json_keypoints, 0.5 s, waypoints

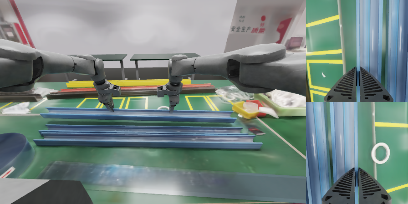R 452 -69 108, 29 -1 -96, 96 -1 29, 7. L 460 330 111, 29 -1 -96, -96 2 -29, 7. Base. Camera -240 30 576, 87 3 -50, 2 -100 -1
{"right": {"points": [417.0, -68.3, 222.7, 439.3, -69.2, 104.0, 465.0, -69.6, 111.9]}, "left": {"points": [425.7, 330.7, 225.7, 447.7, 329.9, 107.0, 473.2, 329.3, 114.8]}, "base": [0.0, 0.0, 0.000]}

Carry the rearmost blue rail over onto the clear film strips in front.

{"right": {"points": [305.7, -181.8, 239.5, 313.4, -181.7, 119.3, 333.2, -181.9, 122.3]}, "left": {"points": [310.5, 217.0, 237.1, 317.6, 217.3, 116.9, 337.4, 217.1, 119.7]}, "base": [-0.1, 0.1, 0.000]}
